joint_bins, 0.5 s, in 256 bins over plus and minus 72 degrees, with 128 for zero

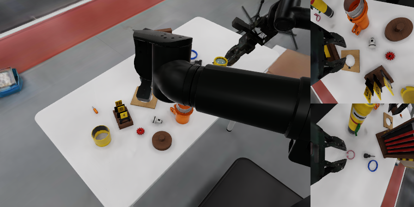R joints -9 -54 16 -103 -35 55 21, 452 -342 46, 42 27 -87, 54 -84 0, 37. L joints 95 162 73 -63 -108 -50 17, 549 75 56, 14 -22 -97, 85 53 0, 45. Camera 73 535 789, 45 -44 -77, -70 -71 0

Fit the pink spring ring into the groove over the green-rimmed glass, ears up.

124 131 132 133 131 126 129 100 128 128 128 128 128 128 128 119
